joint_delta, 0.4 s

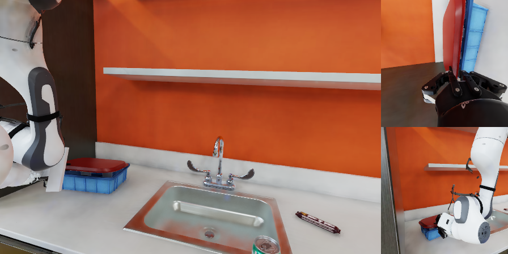R joints 13 18 27 -148 -150 118 73, 485 305 109, 92 21 -32, -31 -6 -95, 19. Camera -88 -352 414, 95 26 -16, 28 -96 5

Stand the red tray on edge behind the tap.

R476340502526558674448481
